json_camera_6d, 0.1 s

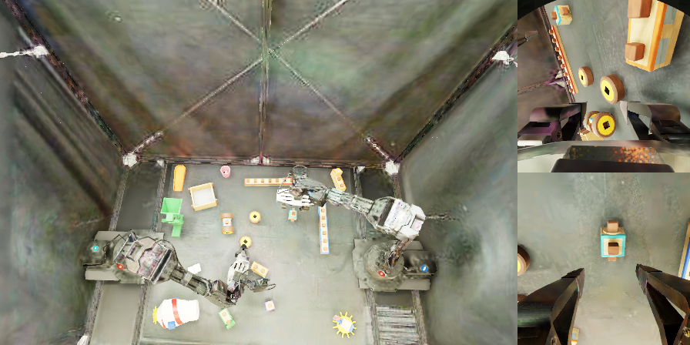R 137 142 1215, -3 46 89, 99 11 -2, 49. L -63 301 1174, 18 -50 84, -30 79 54, 44. Camera 1244, 2 -44 -90
{"right": {"position": [0.137, 0.142, 1.215], "rotation": [0.108, -0.882, 0.458, 0.994, 0.109, -0.024], "gripper": 0.049}, "left": {"position": [-0.063, 0.301, 1.174], "rotation": [0.936, 0.352, 0.008, -0.301, 0.789, 0.536], "gripper": 0.044}}

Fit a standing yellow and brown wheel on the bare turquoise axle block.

{"right": {"position": [0.142, 0.152, 1.232], "rotation": [0.120, -0.887, 0.446, 0.993, 0.105, -0.058], "gripper": 0.050}, "left": {"position": [-0.063, 0.301, 1.174], "rotation": [0.936, 0.352, 0.009, -0.302, 0.789, 0.536], "gripper": 0.045}}
